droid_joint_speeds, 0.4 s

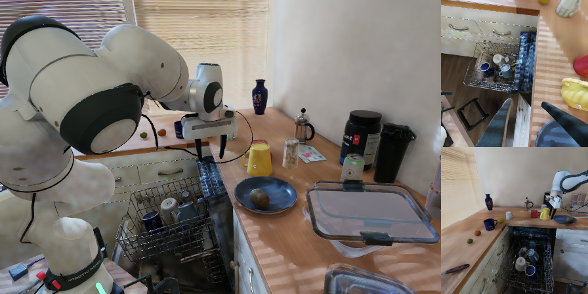R joints -113 39 108 -132 -38 119 11, 493 -92 113, 9 9 -99, 77 -64 1, 66. Camera -174 -577 517, 76 50 -40, 53 -84 -4

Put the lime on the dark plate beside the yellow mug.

[0.25, -0.12, -0.03, -0.02, 0.09, 0.18, 0.24, 0.15]
